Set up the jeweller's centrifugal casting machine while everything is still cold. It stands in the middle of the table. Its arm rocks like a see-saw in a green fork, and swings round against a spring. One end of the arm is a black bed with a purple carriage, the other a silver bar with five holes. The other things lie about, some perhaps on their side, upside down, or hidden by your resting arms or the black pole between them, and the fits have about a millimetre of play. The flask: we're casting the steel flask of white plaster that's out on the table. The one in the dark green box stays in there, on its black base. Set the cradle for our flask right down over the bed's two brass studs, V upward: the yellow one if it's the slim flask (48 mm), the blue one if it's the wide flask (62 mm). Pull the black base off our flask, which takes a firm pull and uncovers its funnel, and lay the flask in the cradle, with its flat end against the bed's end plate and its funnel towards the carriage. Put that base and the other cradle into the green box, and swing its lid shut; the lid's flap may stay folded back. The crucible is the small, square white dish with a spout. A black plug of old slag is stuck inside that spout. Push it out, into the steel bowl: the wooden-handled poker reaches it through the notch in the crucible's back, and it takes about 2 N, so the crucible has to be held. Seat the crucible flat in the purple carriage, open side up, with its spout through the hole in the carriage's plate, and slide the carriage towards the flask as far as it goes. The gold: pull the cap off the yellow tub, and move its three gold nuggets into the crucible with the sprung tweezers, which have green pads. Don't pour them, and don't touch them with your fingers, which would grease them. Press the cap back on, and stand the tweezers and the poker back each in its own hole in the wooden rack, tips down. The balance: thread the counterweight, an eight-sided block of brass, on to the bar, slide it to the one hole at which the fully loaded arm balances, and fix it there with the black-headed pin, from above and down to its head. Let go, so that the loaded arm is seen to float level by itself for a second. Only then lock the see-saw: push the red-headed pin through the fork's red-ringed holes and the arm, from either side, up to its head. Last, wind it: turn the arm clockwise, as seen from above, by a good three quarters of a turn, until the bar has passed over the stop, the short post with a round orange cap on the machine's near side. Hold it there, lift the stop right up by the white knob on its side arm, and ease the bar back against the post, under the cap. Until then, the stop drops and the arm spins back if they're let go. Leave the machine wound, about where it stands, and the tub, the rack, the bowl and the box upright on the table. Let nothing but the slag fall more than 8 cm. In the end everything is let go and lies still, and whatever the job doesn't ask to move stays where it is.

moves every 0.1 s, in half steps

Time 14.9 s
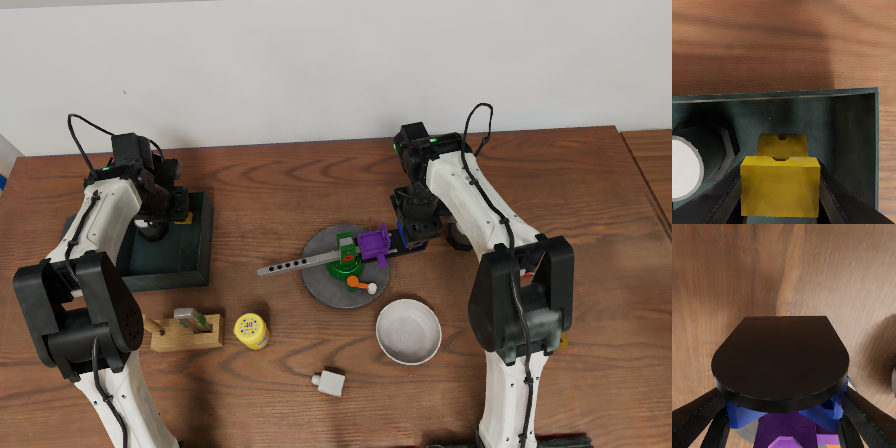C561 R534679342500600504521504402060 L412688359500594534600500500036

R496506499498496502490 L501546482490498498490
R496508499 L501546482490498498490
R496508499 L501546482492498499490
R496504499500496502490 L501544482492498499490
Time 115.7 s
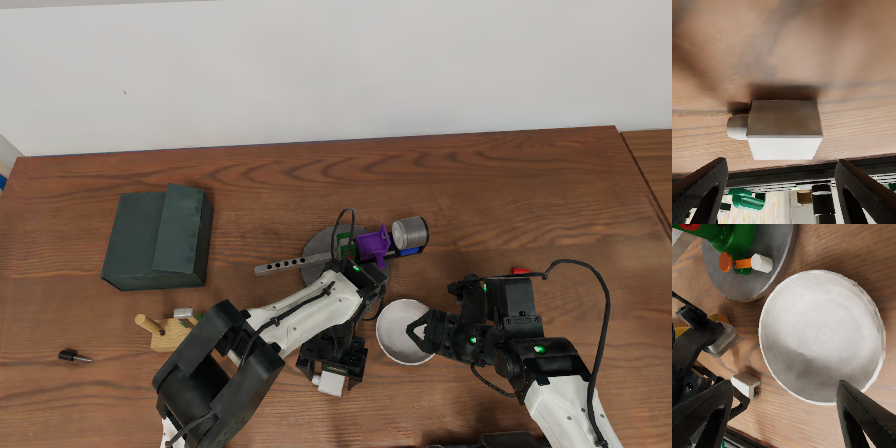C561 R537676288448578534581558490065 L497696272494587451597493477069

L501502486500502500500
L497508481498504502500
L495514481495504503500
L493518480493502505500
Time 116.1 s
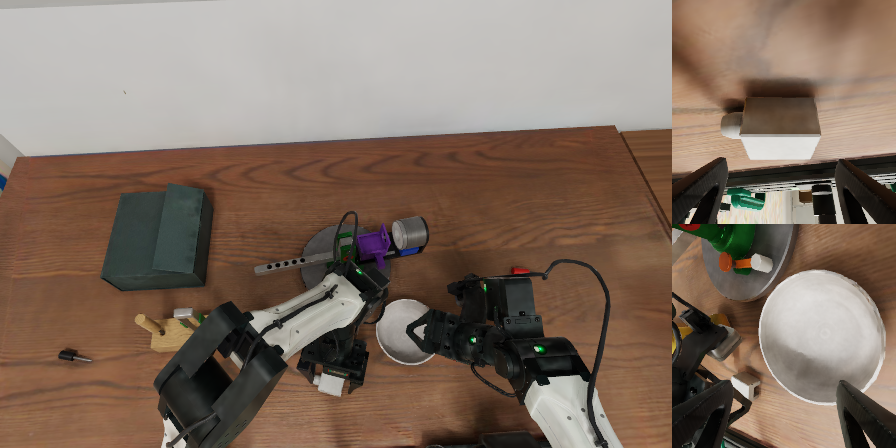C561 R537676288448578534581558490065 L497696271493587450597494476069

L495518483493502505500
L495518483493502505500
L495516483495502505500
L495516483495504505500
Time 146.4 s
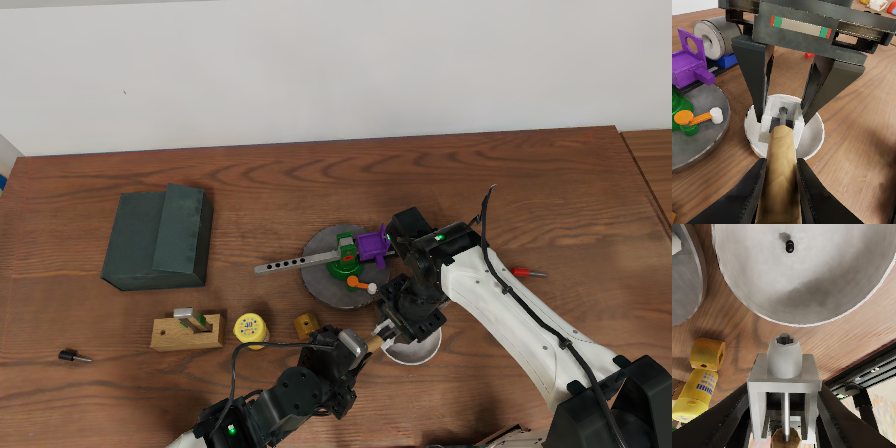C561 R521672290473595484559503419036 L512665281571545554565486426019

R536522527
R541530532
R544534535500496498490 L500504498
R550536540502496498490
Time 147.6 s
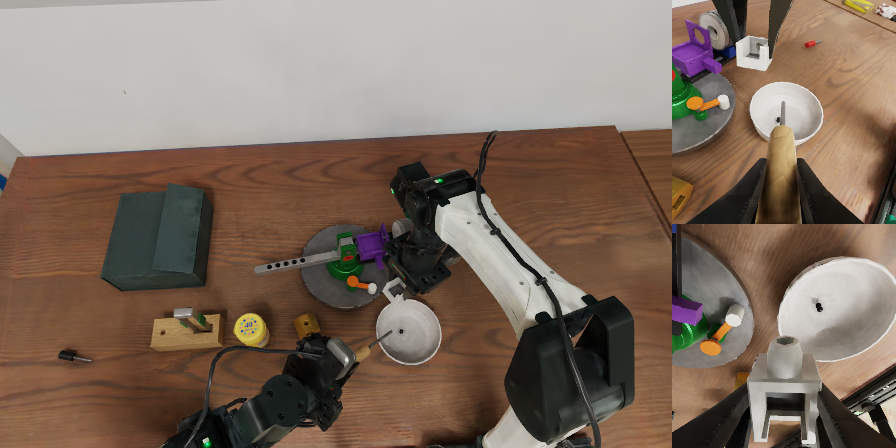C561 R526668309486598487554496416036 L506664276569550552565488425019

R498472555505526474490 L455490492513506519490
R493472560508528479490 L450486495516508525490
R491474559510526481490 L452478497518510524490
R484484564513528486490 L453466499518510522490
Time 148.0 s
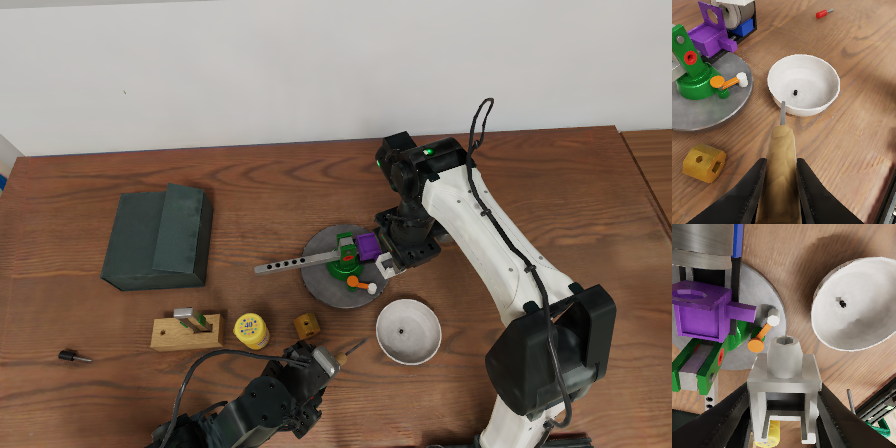C561 R522660318490599495543499410036 L496665274562560551564500423019

R479494569514528488490 L449466499516510525490
R479502567514526488490 L454470497514508525490
R475506571516526489490 L447466498512506525490
R471510576516528489490 L437468498507504528490
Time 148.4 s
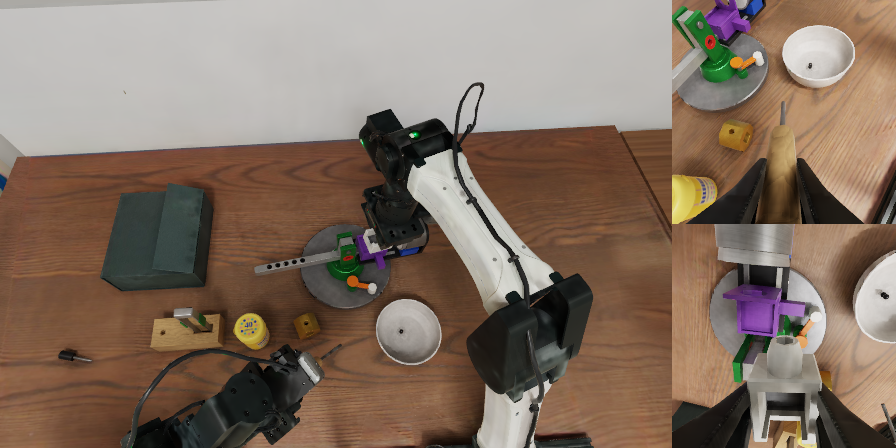C561 R516656329491599506531508405036 L486663272552569550560511421019

R480514565514524490490 L449468503508502522490
R492536545501518486490 L449464503502500521490
R501554529487512481490 L435466498495496526490
R505556519485508483490 L447470502496496520490
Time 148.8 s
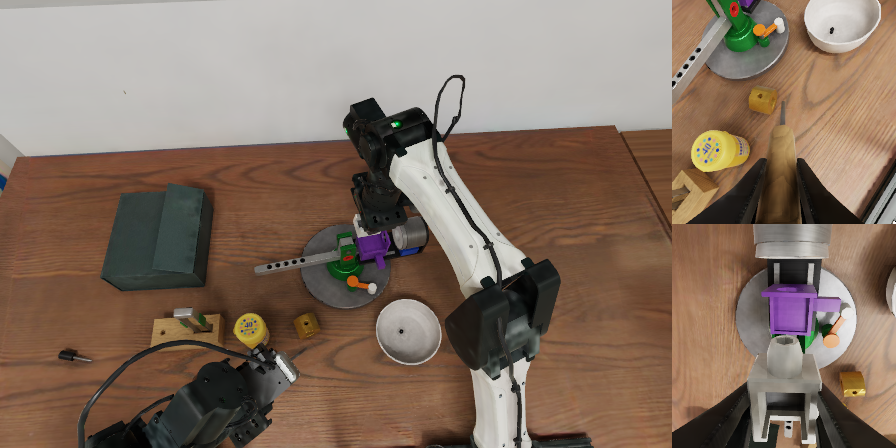C561 R512659336494600507524509403036 L475658271540578548561517422019

R506548511488504486490 L449468503494496519490
R509528508494502489490 L437474498487494524490
R511516506498502489490 L447476500490494521490
R511520506498500489490 L447472502492494521490
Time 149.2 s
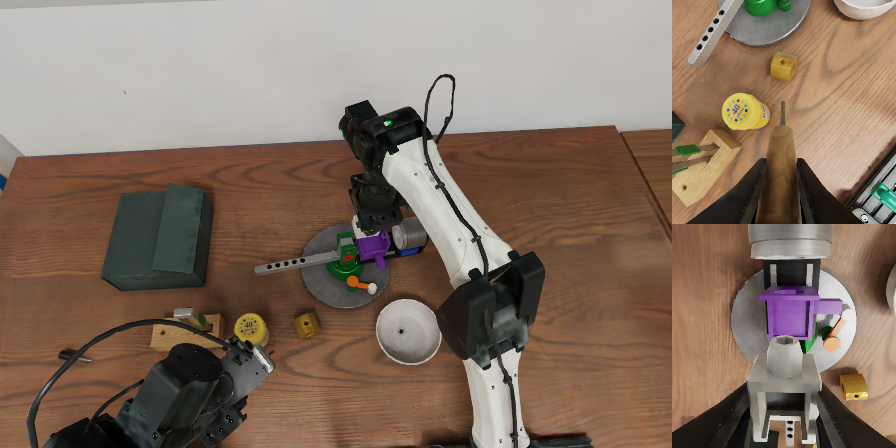C561 R512660336495600505523506403036 L464655269526586543563518425019

R511524504498500489490 L435474498487494526490
R511524504498500489490 L445478500490494522490
R509522504498500491490 L444478506490498522490
R508520501497500493490 L432480504487496526490
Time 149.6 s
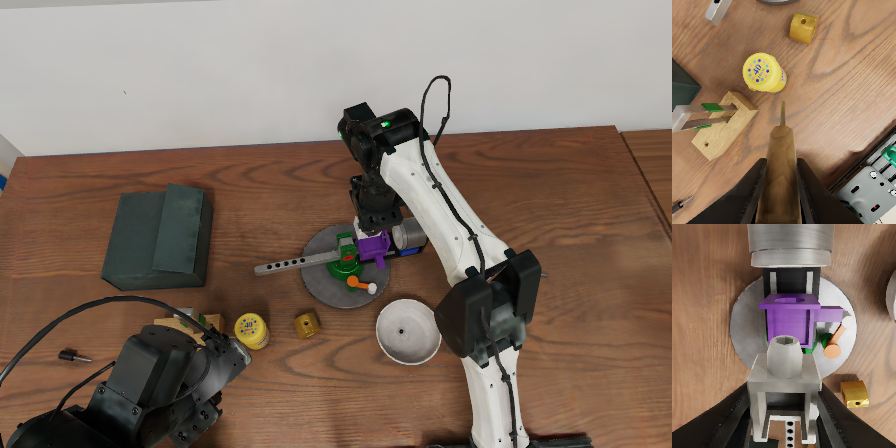C561 R513662337499600505523505403036 L453651268512593535566519428019

R504512501 L442482505490498522490
R502506498 L440488515492504521490
R500504498 L428494523490506522490
R500504498 L437498521490508521490
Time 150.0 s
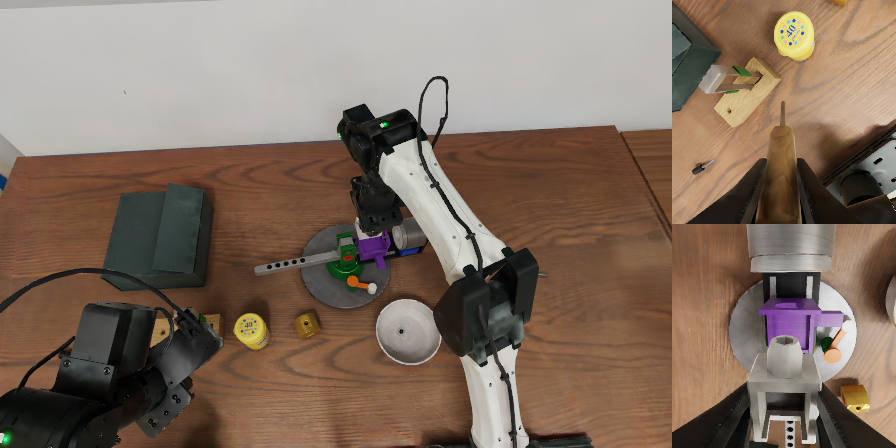C561 R513663337500600505523505403036 L442649270500596529569521430019

R501504496 L442504528491516517490
R501504496 L439508533493518515490
L438508537493518513490
L441512546494522511490
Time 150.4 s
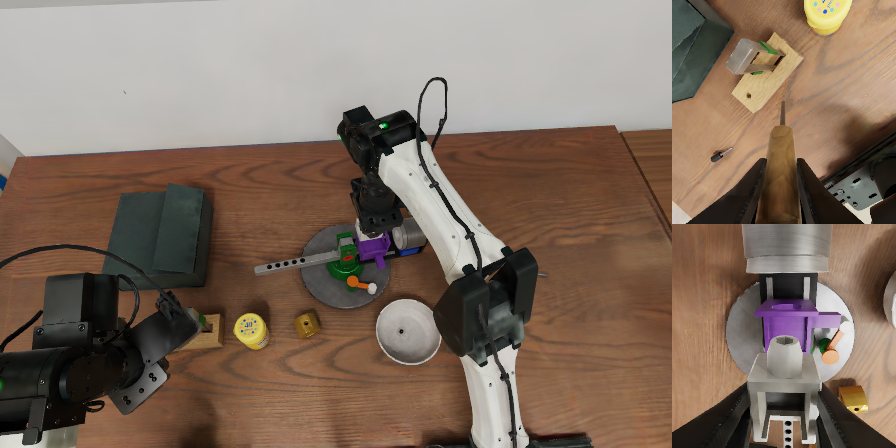C561 R513664337500600504523504403036 L432651276494597522566521428019

L441516552496522509490
L441516554499522508490
L461510535499520506490
L468514531495518503490
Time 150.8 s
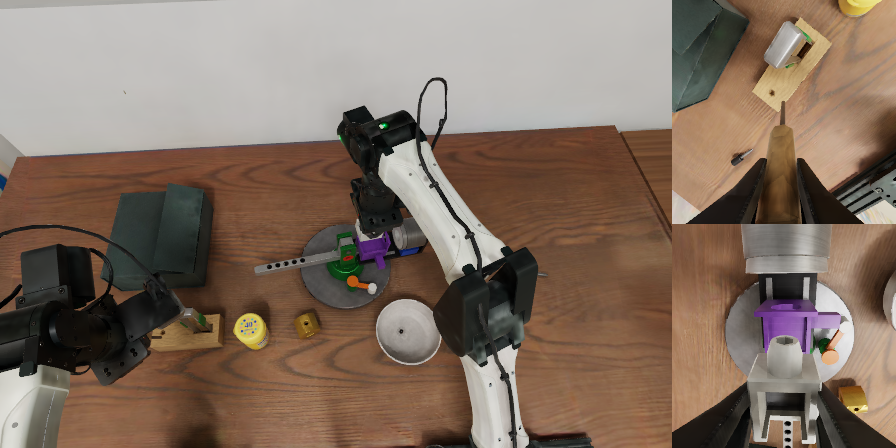C561 R513664337500600504523503403036 L423654283492598519560520423019

L470514531495516503490
L467518535496512501490
L472518529496510501490
L482508521500508502490
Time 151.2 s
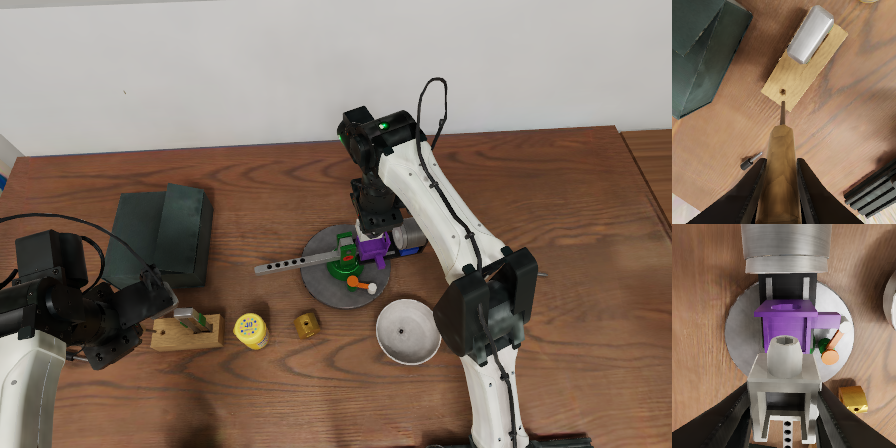C561 R513664337500600504523503403036 L418658287492598516556517419019

L489510516498506500490
L494512511496504499490
L493516513
L494516511496502497490
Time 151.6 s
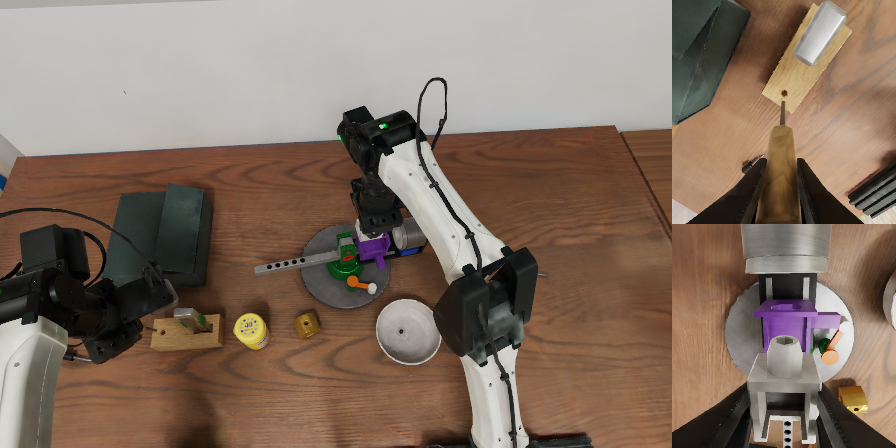C561 R513664337500600504523503403036 L417659289493599513555515418019

L494516509496502497490
L494518509494502497490
L496516509
L496510509
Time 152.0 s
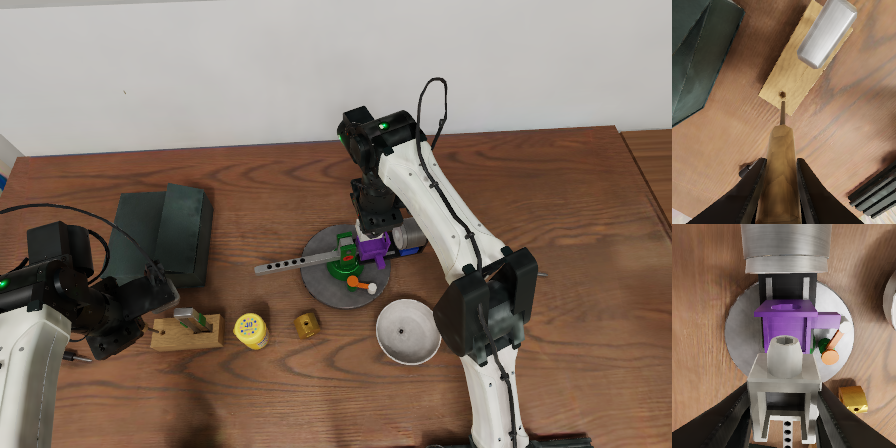C561 R513664337500600504523503403036 L417662289494599510555512417019

L497506506
L497504504
L497504504
L499504504
L499504504
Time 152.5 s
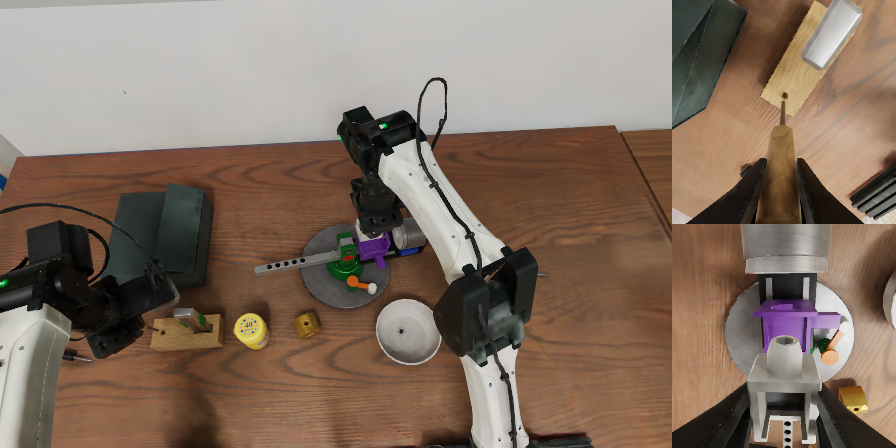C561 R513664337500600504523503403036 L417662290494599511555512417019

L500504502
hold
hold
hold
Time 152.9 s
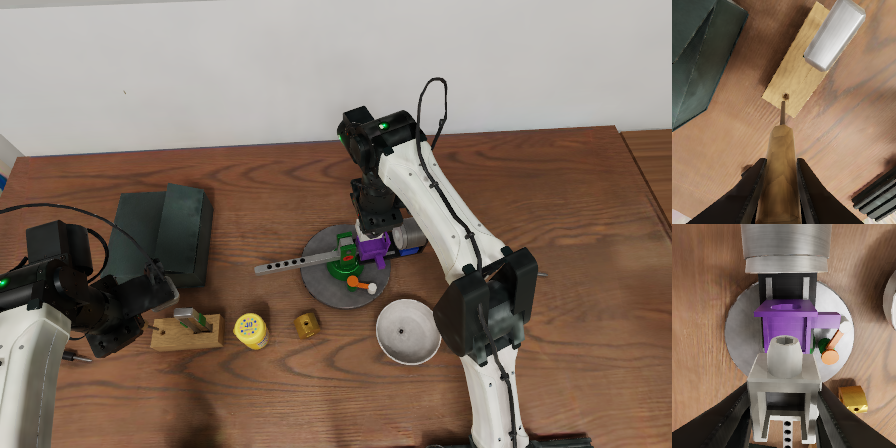C561 R513664337500600504523503403036 L417662290494599511554512417019

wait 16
R498504502 L500504502496500499490
R498510502 L497508504
R496514499 L497510506496500499490
R496514501 L497508506498500500490
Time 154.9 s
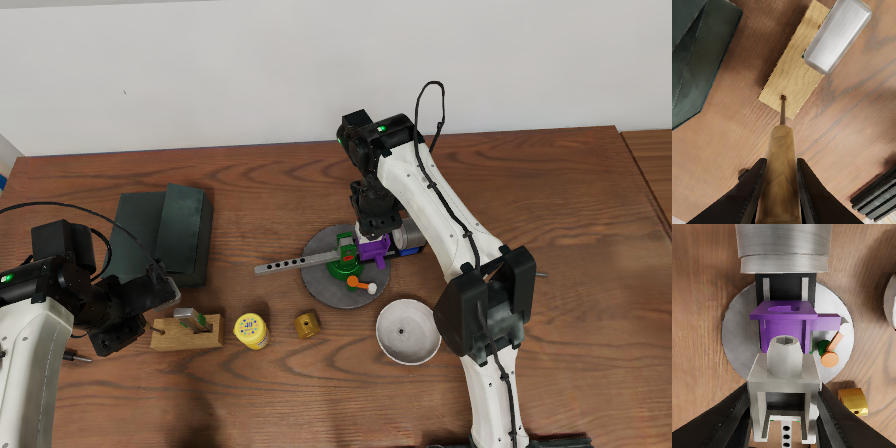C561 R513666336501600502523502403036 L416664291495600509554510417018

R496512501 L497508506496500499490
R495508503 L497510506
R496502501 L497506506
R496496501 L497500504
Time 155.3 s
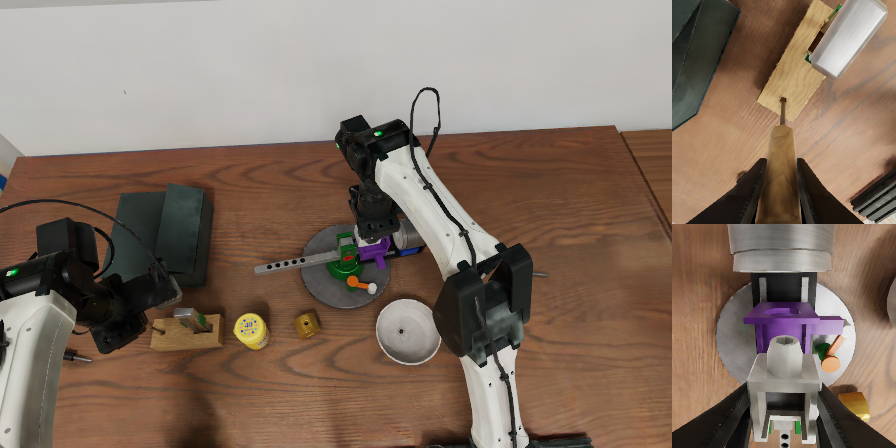C561 R513669336501600502523501403036 L416666291496600507555508417018

R497492504
R497490504
R497490504
R497490504
R499492504
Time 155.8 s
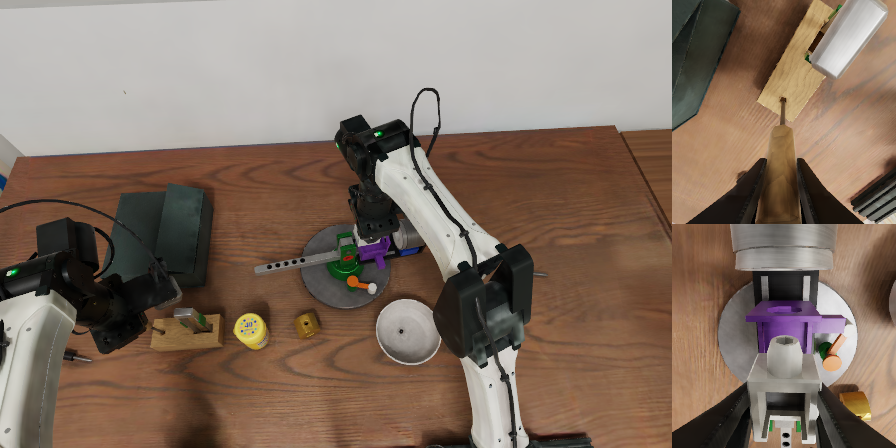C561 R513668336500600503523503403036 L416666291496600507555508417018

R500494502
hold
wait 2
R500508502
R498514502
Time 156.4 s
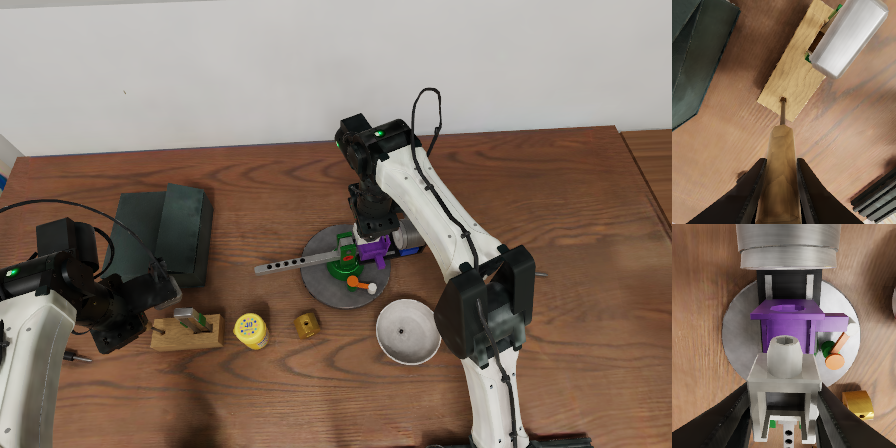C561 R512668337500600504523504403036 L416666291496600507555508417018

R500520498
R501522496
R501522496 L497500504
R501520496 L497504506
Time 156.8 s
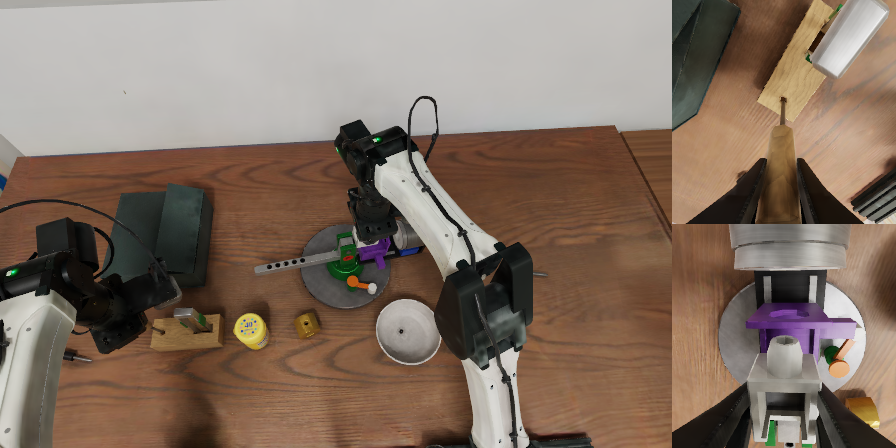C561 R512672337500600504523504403036 L416666291496600507555508417018

R501520496 L497508506498500500490
R501518496 L497510504
R501516496 L499512504494500497490
R501516496 L499510504
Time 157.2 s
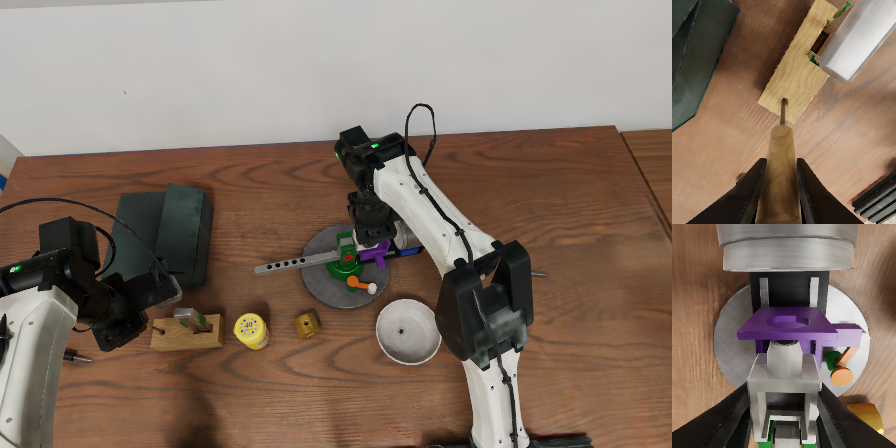C561 R512675337500600504523504403036 L416668292497600505555506417018

R501516496 L499510504
R501516496 L499508506498500500490
R501510496 L499506504
R501504496 L500504502
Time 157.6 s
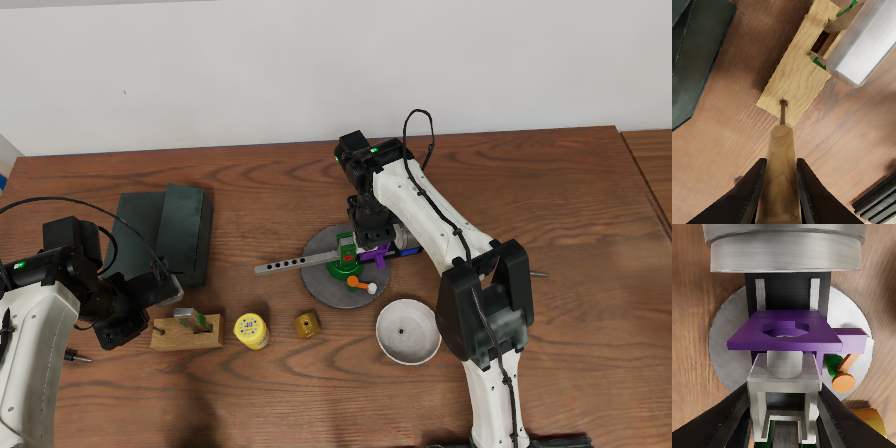C561 R512677337500600504523503403036 L416669292497600504555505416018

hold
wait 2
R508502501 L499506504498500500490
R516504503 L499512506496500499490
R524504504 L499516506494500497490
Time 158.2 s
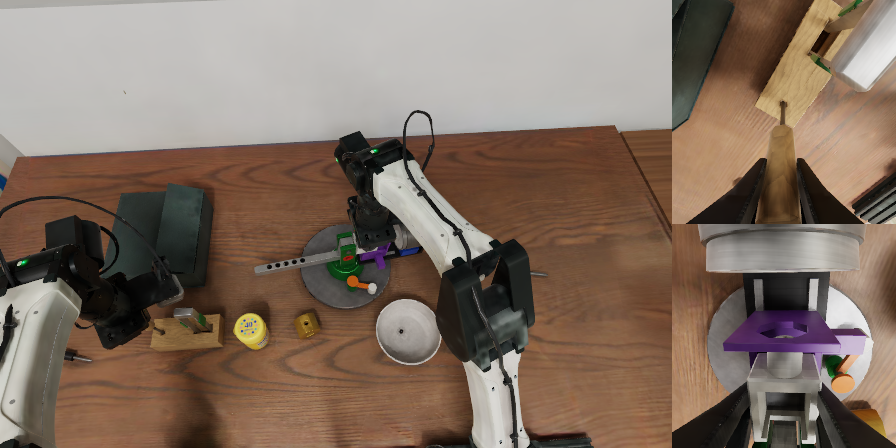C561 R512677336500600504523504403036 L415670293498600502555503416018

R527504507 L499514506
R526502505 L499508504
R529504507 L499510504496500499490
R529504507 L499512506
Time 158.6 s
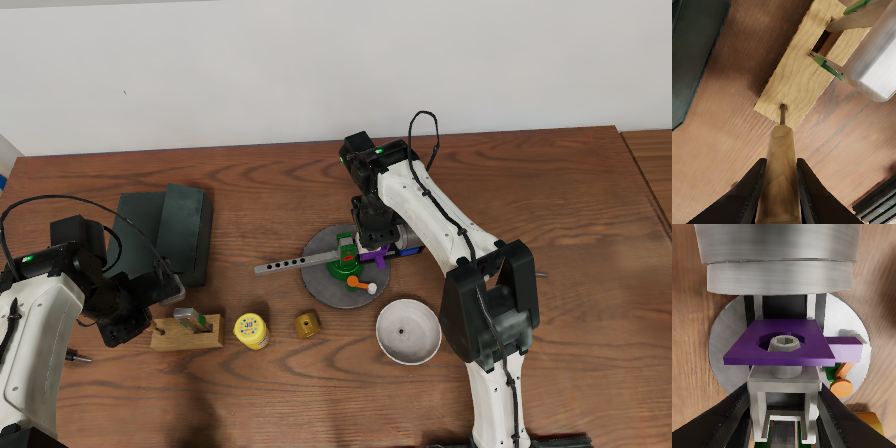C561 R514677337500600504522504403036 L415672293498600500555501416018

R525504507 L499512504
R525504507 L499510504496500497490
R525504507 L499512504
R525504507 L501512504
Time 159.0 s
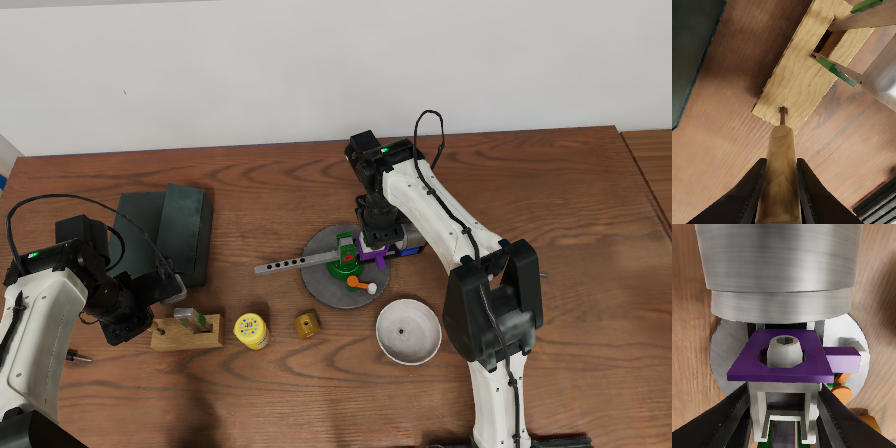C561 R516678337500600504522504403036 L415675294499600498555499416018

R521504506 L501504504
R515502505
R516502503
R515502505
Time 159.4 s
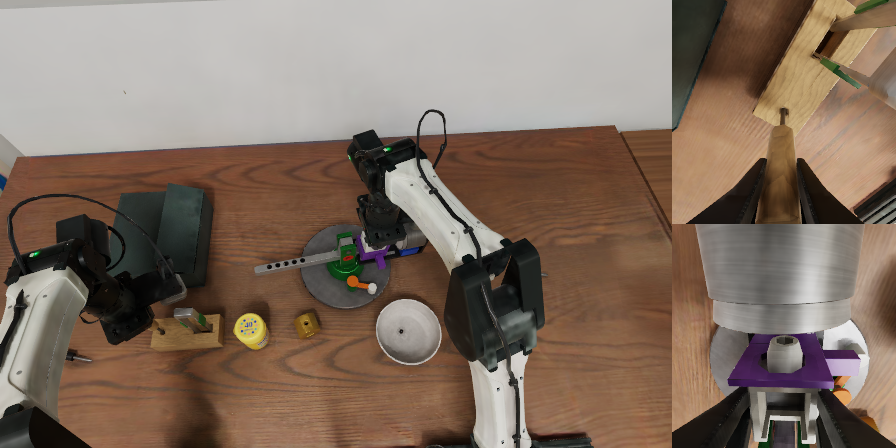C561 R517678337499600504523504403036 L415675294499600498555499416018

R516502503
R512502502
R506502501
hold
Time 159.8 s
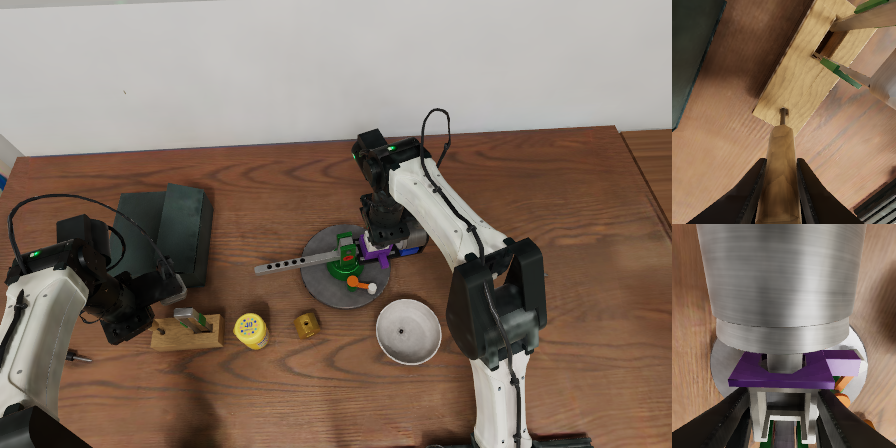C561 R518678338499600503523503403036 L415675294499600498555499416018

hold
hold
L500500500500500500535
L500500498500500500535
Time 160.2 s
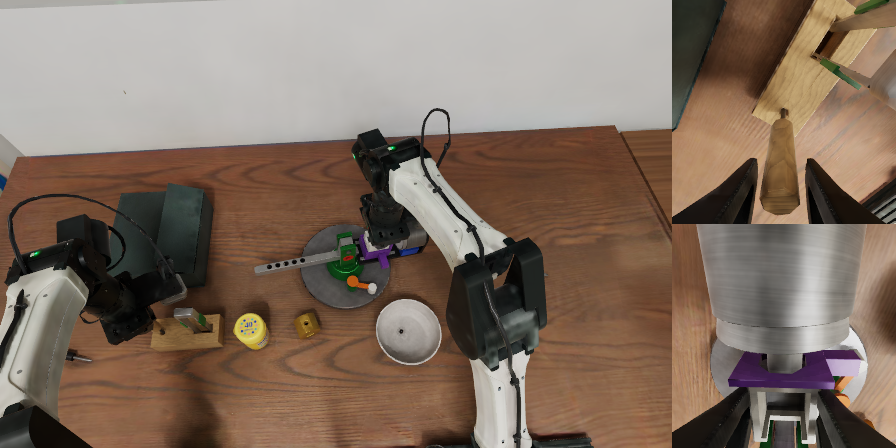C561 R518678338499600503523503403036 L415675294499600498555499416041

L500500498500500500521
hold
R507502503 L500486498
R513504507 L500470498
R519504508 L500452500
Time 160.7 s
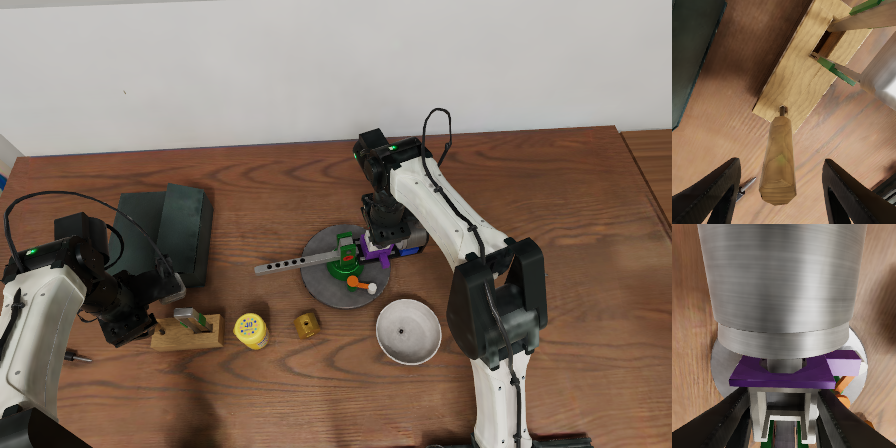C561 R519678338499600503523503403036 L415673294500600497555498416052

R519506506 L498446502
R515506505 L498448502
R507504503 L498464502
R506504501 L500470500
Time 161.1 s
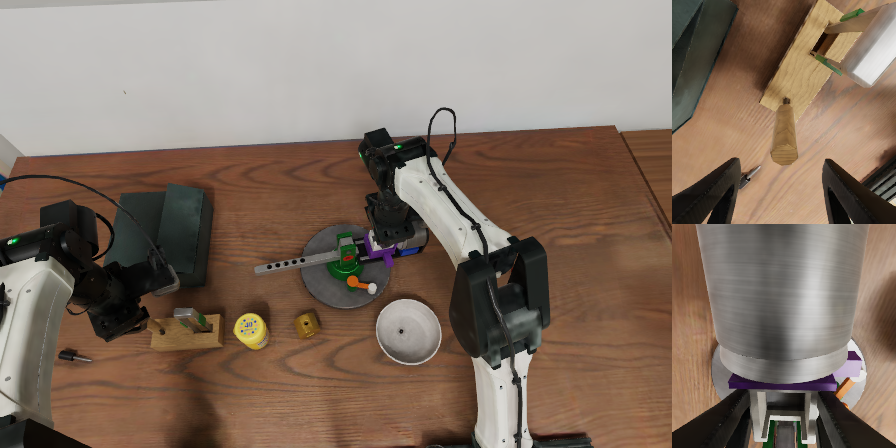C561 R521678338500600503523503403036 L415666295499600498555498416052

R506506503 L501472496
R506506501 L500470498
R504506501 L500472498
R504506501 L500472498
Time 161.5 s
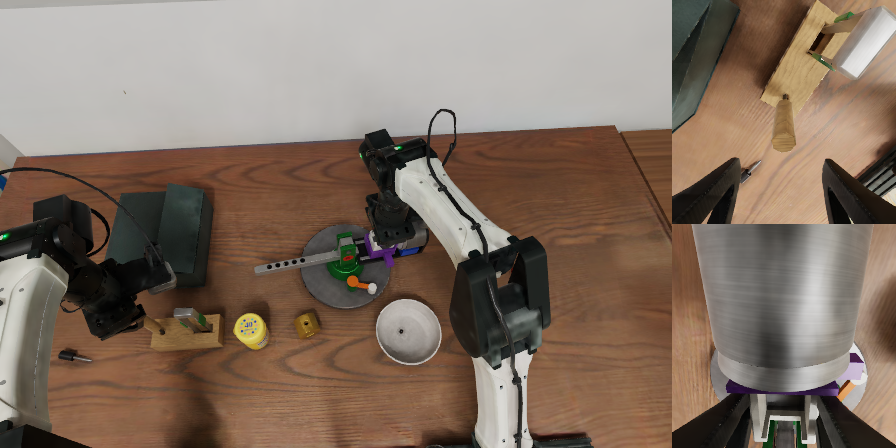C561 R521679339499600503523503403036 L415663294499600497555498416052

R504506501 L500474498
R504506501 L500474498
R504506501 L501480496
R504506501 L500486498
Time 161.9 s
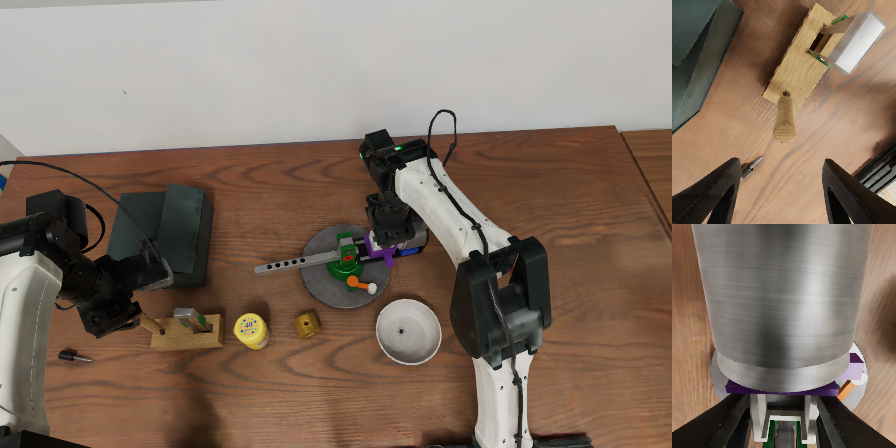C561 R521679338499600503523504403036 L415660295499600498555499416052

R504506501 L501492496
R504506501 L501492496
R504506501 L501492496
R504506501 L501494496
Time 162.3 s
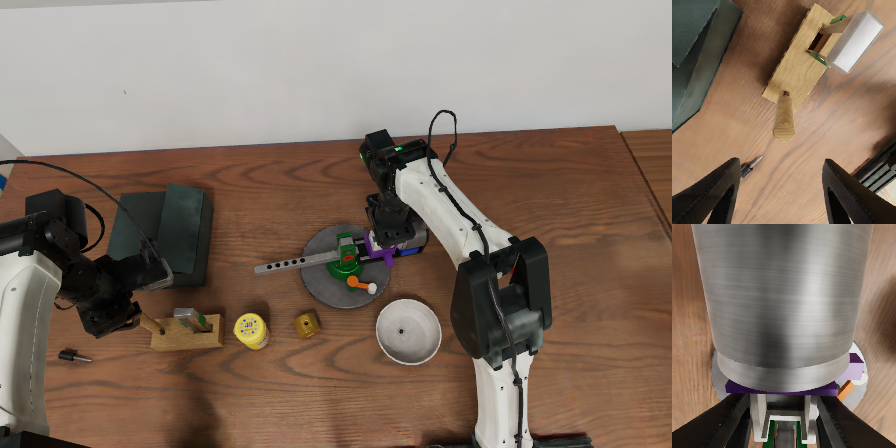C561 R521679338499600504523504403036 L415659294499600498555499416052

R504506501 L500494498
R504506501 L500494498
R504506501 L500494498
R502506500 L500496500
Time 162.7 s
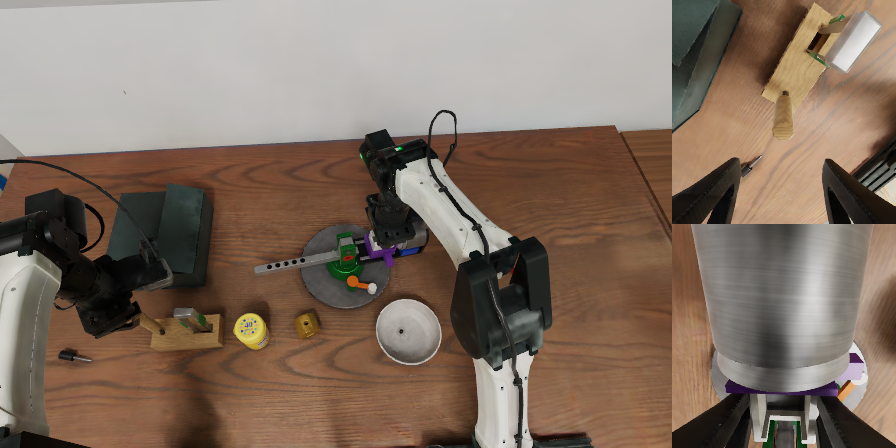C561 R521679338499600504523504403036 L415659294499600498555498416052

R502506500
R502506500 L500496498
R504506501
R504506501
R502506500
R502506500
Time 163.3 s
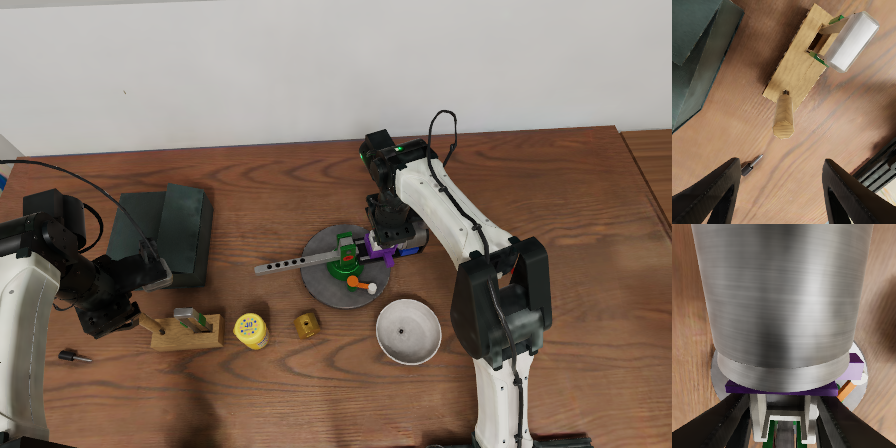C561 R521679338499600504523504403036 L415659294499600499555499416052

R502506500
R502506500498500500521 L507496497505486497505
R504506501498500500521 L513490494512470492505
R500504500498500500514 L518488491516458489500
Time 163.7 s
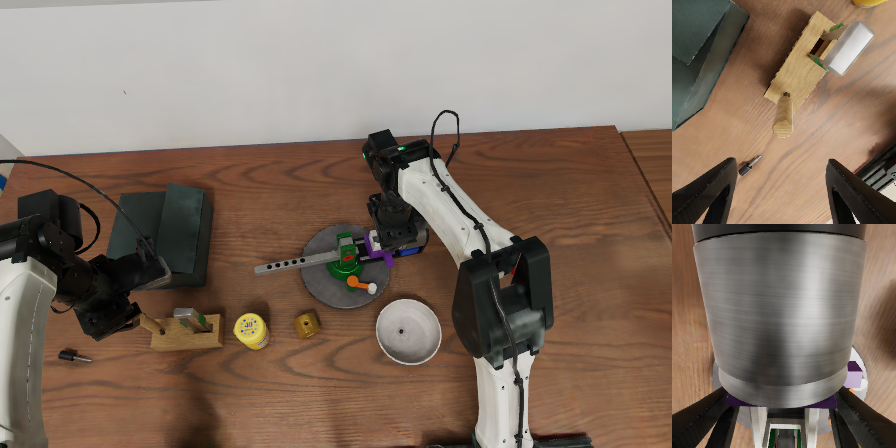C561 R523680339500600504522504403055 L416656294500600503560502420057

R492502499 L523492488517450487500
R486480499503498505500 L525502488515448485500
R488456500509498506500 L525506488514446482500
R487426502515498509500 L525508488514448482500
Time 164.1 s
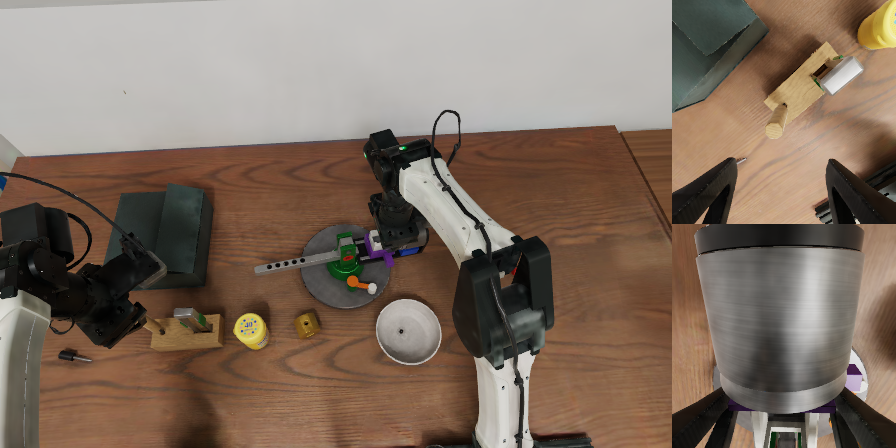C561 R523679339501600504522504403055 L419654293503599515577508436057

R489398502519498510500 L527510489514448482500
R487400502519498510500 L522512490507460485500
R461416493511494516522 L520516492505462485500
R436438474502490521522 L518520493507462485500
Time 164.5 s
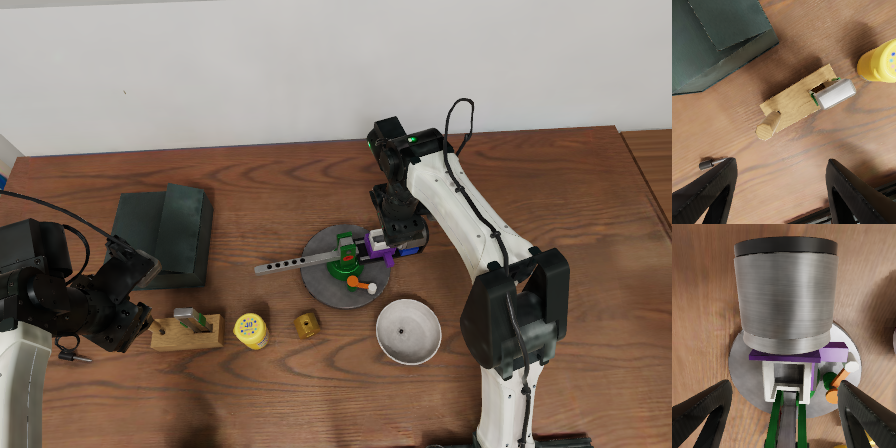C561 R522670338498600508522508403072 L421653292504597524588508454057

R421452465496488524511 L518520491507464485500
R404456458494484529500 L520518492507466487500
R401456455492486531500 L520518493507466487500
R399460451490486531500 L522520492507466487500
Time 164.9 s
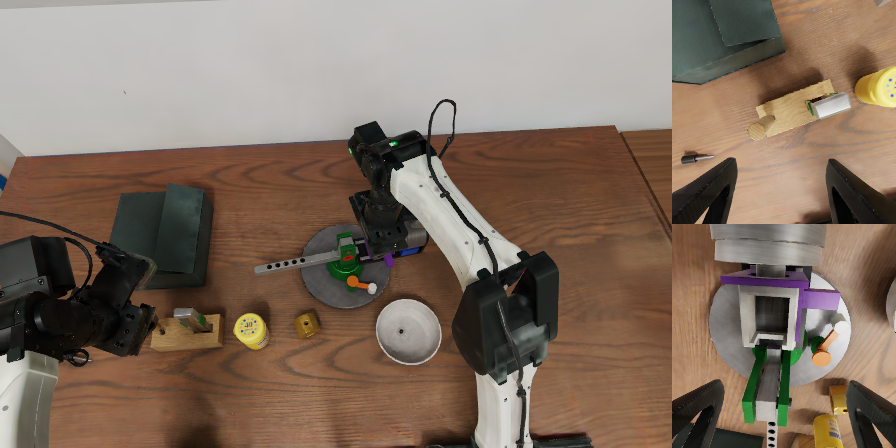C561 R512668332490599502530505405077 L423653291503595532595507470057

R396462448491486527500 L522520492507464485500
R396466446491486525500 L520520492507464485500
R399470444490486521500 L520522493507464485500
R402476445491486515500 L520522493507464487500
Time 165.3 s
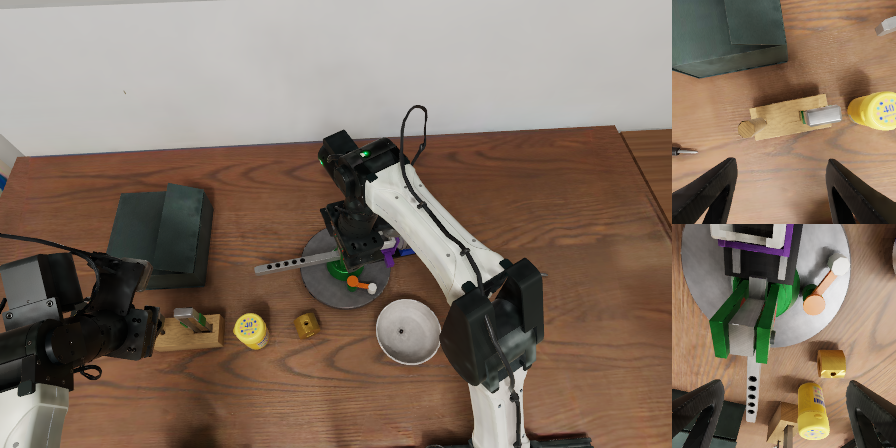C561 R499665324483598497538504408077 L426653290502591541599504486057

R402482445492488509500 L518522491505464487500
R405494443493488505500 L514524490504462489500
R407500442494488501500 L507524493500470492500
R411500443494488499500 L501524496497480495500
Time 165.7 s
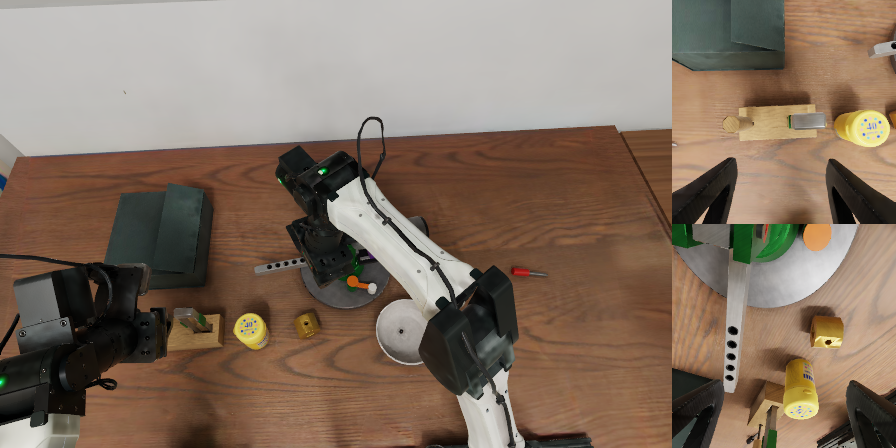C561 R485665315483598494547502412077 L428653289501589546600499500057

R415498445494488497500 L496522497494488497500
R415502445496490499500 L498524498494492499500
R418506448500492500500 L498522498494494501500
R424506449500494500500 L498522498494496501500
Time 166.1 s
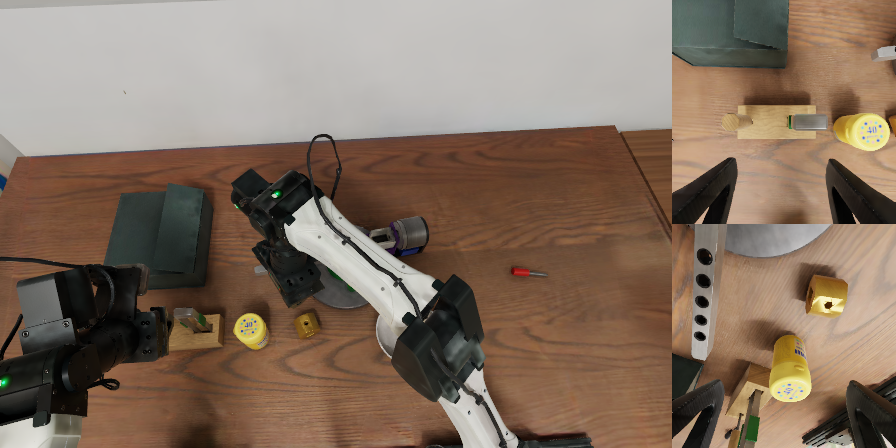C561 R473667306486599491555500416077 L428654289501589546600497503057

R444502463 L498518498494498501500
R453502469499500504500 L498512500
R458502474 L500508502
R457504471 L500506502
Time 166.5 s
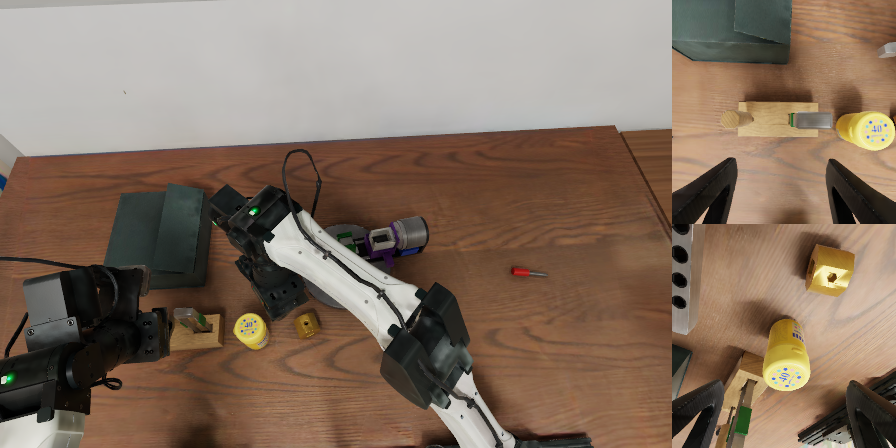C561 R468668302486599491556500417077 L428655289500590544600498504057

R457506471501502504500
R460504476
R467502480499502504500
R475504479
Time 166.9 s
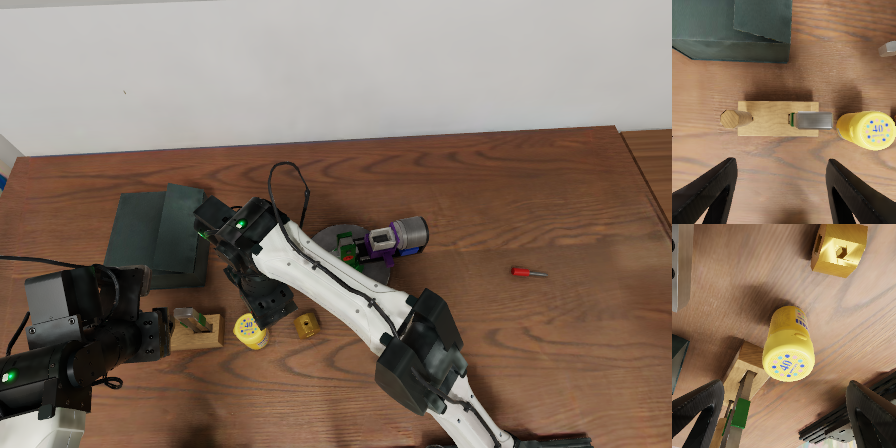C561 R464669299485599492556502417077 L428656289500590543600498504057

R473504481
R471504478497500504500
R469504480
R473502483
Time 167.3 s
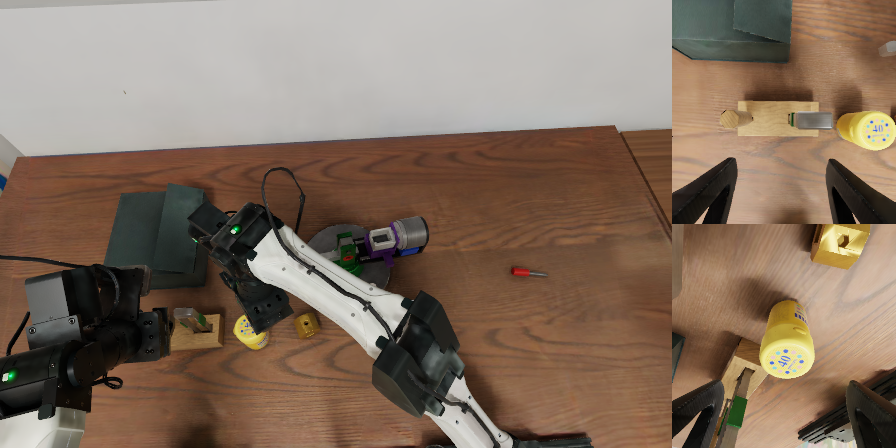C561 R462669298485599492557502418077 L428656289500590543600498504057

R478500486
R482500488
R482500488
R481498490
R482500488
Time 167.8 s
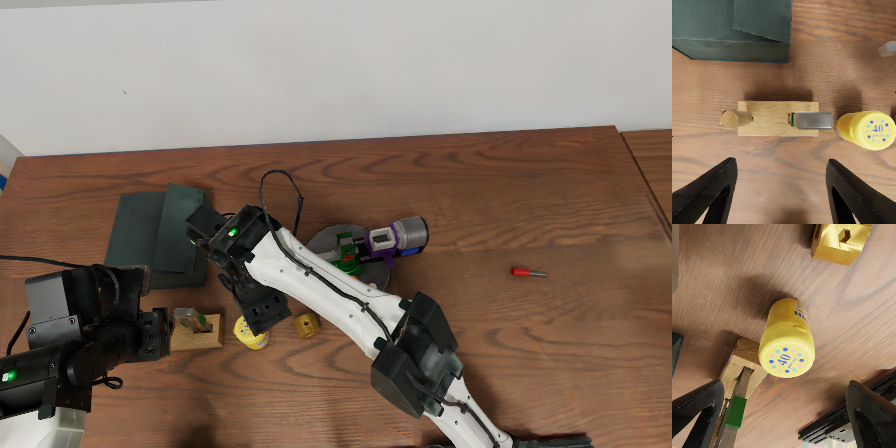C561 R461670297485599492557502418077 L428656289500590543600498504057

R483498491
R489496494
R493494497
R496496499
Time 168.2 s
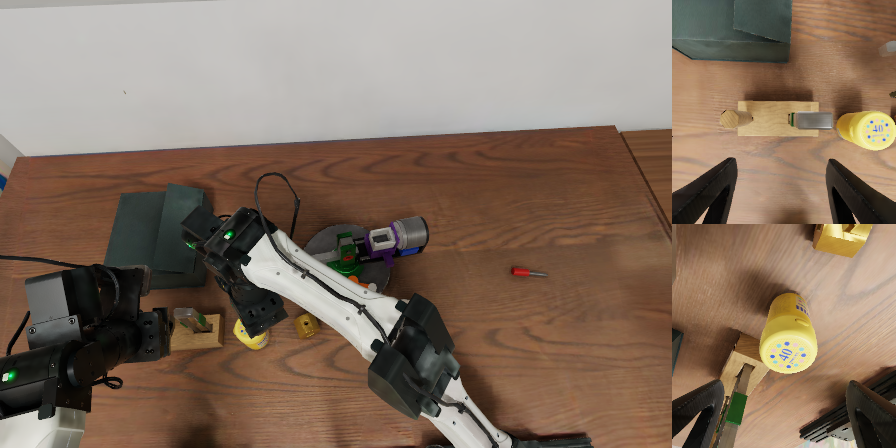C561 R460670296484598492556502417077 L428656289500590543600498504057

hold
hold
hold
hold
